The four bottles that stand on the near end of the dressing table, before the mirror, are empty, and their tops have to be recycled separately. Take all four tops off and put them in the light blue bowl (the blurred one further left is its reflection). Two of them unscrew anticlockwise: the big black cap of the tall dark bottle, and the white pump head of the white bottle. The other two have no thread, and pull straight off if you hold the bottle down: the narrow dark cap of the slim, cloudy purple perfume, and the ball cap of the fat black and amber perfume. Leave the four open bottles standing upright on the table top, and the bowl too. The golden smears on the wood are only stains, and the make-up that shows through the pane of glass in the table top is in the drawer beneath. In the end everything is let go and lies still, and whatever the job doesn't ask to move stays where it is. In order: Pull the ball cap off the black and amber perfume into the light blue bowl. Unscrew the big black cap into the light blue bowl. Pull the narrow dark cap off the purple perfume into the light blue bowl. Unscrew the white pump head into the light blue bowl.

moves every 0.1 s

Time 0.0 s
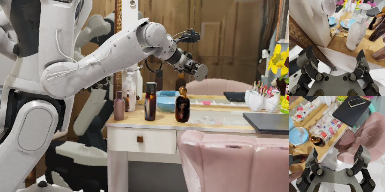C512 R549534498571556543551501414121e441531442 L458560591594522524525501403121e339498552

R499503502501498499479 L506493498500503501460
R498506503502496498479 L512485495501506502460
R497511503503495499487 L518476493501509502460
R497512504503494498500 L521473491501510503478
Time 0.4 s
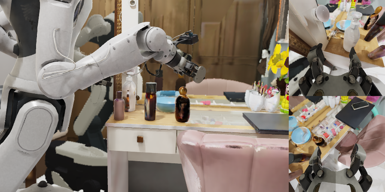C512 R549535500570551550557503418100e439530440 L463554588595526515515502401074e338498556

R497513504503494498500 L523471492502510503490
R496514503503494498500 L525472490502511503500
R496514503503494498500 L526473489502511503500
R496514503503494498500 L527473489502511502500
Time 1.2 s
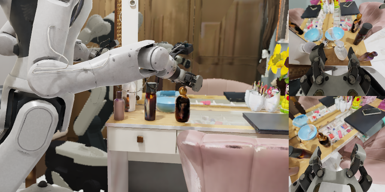C512 R546543505563540566571505430100e435529434 L482538579593536490487505401068e346507570

R498510501502497499500 L520485491501507501500
R497510501502496499500 L521487490501507501500
R497510505503494498500 L526491484501510503500
R497514504503494498500 L532486483502511502500
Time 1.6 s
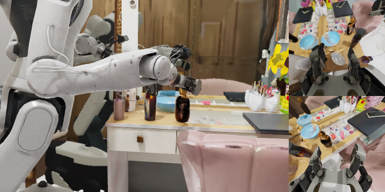C512 R545546506559535573576506435100e435528432 L491534574589540479475506403068e357515577

R498509502502496499500 L520491490501507501500
R497509502501496499500 L521494489501507501500
R496510506503494497500 L526500484501509504500
R497513506503493498500 L532495481501511503500
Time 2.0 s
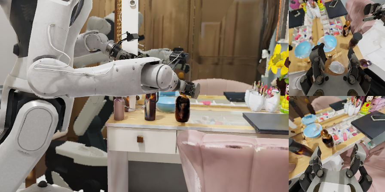C512 R544550508554530578581506442100e437528431 L501532568584544469463506407068e370520583

R498509503502496499500 L521495488501507501500
R499507503502496498500 L521498488501506501500
R497510506503494498500 L526505483501509504500
R497513506503494498500 L532503480501511504500
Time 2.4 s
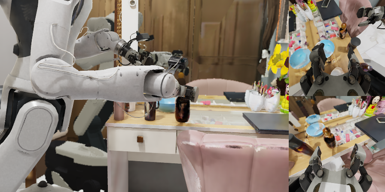C512 R543553510549525584585505448100e439528430 L510533562578548460452505412068e385523587

R498508504502496499500 L520500488500507502500
R498509504502496499500 L519503488500507501500
R498509507503494497500e515497491 L524511483501509503500
R497513507503493497500e519496490 L530511480501510504500
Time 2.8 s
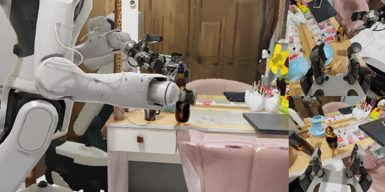C512 R542556513543519588589505455100e443527429 L519536556571551452442504419068e398523588

R499509503501495498500 L519505487501507502500
R499509504502496499500 L518507488501507502500
R498508507503494498500 L522514483501509504500
R497512507503494498500e520496494 L525514481501510504500
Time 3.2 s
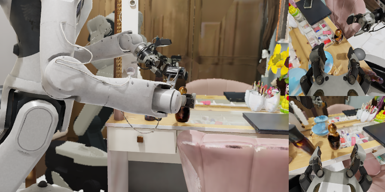C512 R541560516537514592593504462100e448527428 L528540550562555444432502426068e411521589

R500507505502496498500e518494491 L517508487500507502500
R499508503500496499500 L514507490500505502500
R499506504501496499500 L513510490501505502500e520490508
R499506504502497499500 L512508490500505502500e519489510
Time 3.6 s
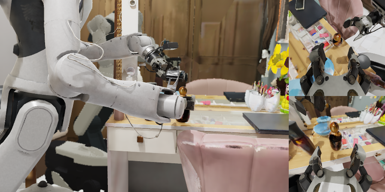C512 R541562517532511594595502468100e454525426 L534543545556557440427501432068e421518589

R500505503502498499500 L509508494501504502500
R500504503501498499500e513495494 L507507495501503501500
R499503503e513494493 L506505494501503501500
R499504501499498499500 L505505496500503501500e510492507
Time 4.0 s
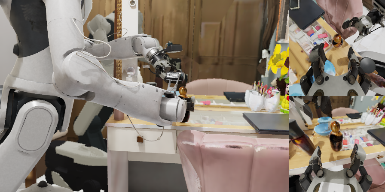C512 R541563519530509595595502470100e458524425 L537546543552558438423500436068e426516590

R499503501 L505503496e509491510
R500502501501498500500 L504505499501502501500
R500502501 L504505497
R501502501 L504503497500502501500
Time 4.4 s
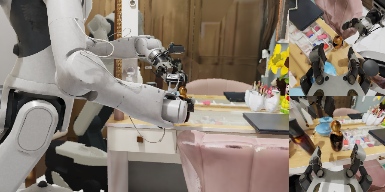C512 R541564519528508596596502472100e459524426 L538547542550559436422499438068e429513592

Re507496496 L501502497
Re506496496 Le502497505
R500502499 Le500497505
hold
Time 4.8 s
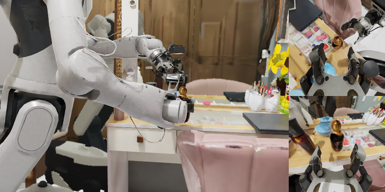C512 R540564519528508596596502472100e460523425 L539547541549559436421499438068e430512593

hold
hold
hold
hold
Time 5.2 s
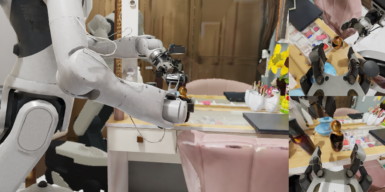C512 R540564519528508596596502472100e461523425 L539548541549559436421499438068e430512593

hold
R501503506 L502503497
R503505512 L505505494
R505506522 L508510488
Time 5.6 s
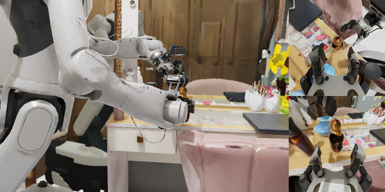C512 R542566522528509596596501472100e462524428 L540549540549559436421499438068e431512592

R507507528 L511513484
R508504531 L512515483501500500484e514494493
R508502531 L512515484501500500485e515492494
R506500525501499499483 L507510490501500500491
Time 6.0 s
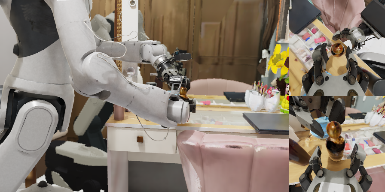C512 R545568533528508596596501472097e466525436 L544555533550559436422499438054e436510589

R503500520500499499483 L504505495
R502500510500500500460 L502502498500500500460
R500500504500500500460 L501501499500501500460
R500501501500500500460 L500500499500501500460
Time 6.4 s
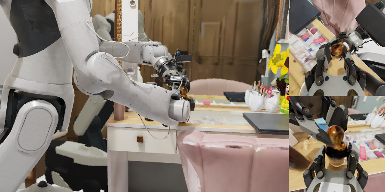C512 R546568537528508596596501472070e468525440 L545556533549559436421499438033e437509588

R499501501500500500460 L500500500500500500467
R499502501500500500460 L500500500500500500467
R499501501500500500460 L500500499501500500467
R498504500e503498497 L500499499
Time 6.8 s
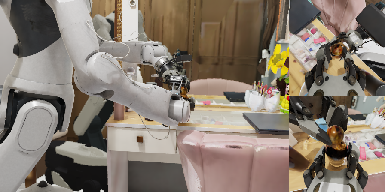C512 R546568537528507596596501472070e468525440 L545556533549559436422499438033e437509588

R497506499 L500498499
R496510498 L501493498
R495512497 L502489498
R496512497 L502485498
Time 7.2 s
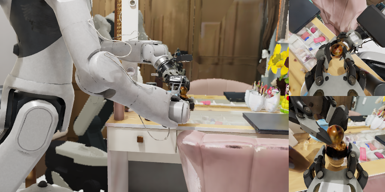C512 R545567537528505596596500472070e469525440 L545555533548561438421499438033e437509588

R497511497497500501490 L503481498e502495508
R498511496497500502490 L504479497498500498490e502495509
R499511495497500501490 L504479496498501497490
R500505497497500501490 L503482497
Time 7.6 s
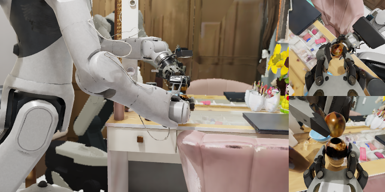C512 R546568537528505596596501472070e469525440 L545550532549560437421499438033e438508590

R500500500497500501490 L501486500
L501492502
R500501498 L501496502
R500501498 L500498501
